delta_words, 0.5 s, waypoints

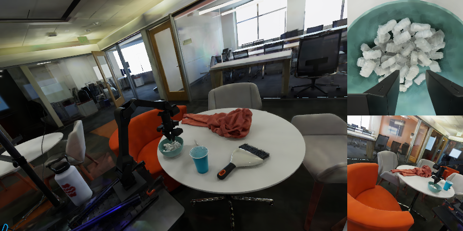R -143 496 803, -4 100 -3, 76 1 -65, 27. Camera 589, -10 38 92, 97 25 0

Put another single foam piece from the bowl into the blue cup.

R left 8 up 8 near 20 tipnear 1 ccw 20 tipleft 1
